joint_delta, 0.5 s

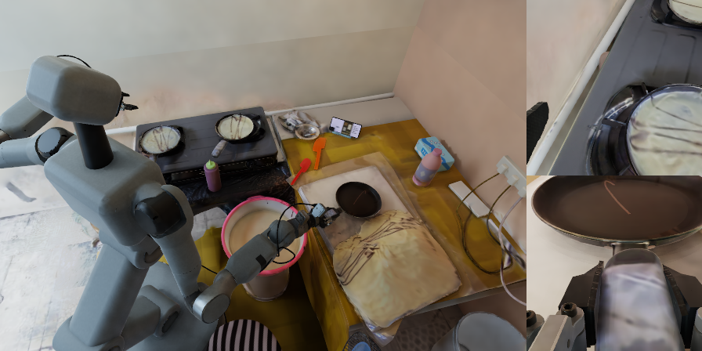R joints -73 68 45 93 28 -15 12, 543 -524 66, 85 -39 -35, -42 -91 0, 37. L joints 126 -30 -101 -114 -61 35 34, 422 454 310, 77 -29 -58, -37 -93 -3, 100. Camera -249 -698 1196, 54 36 -76, 55 -83 -1

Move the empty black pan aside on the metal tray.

R467486503518508510460484
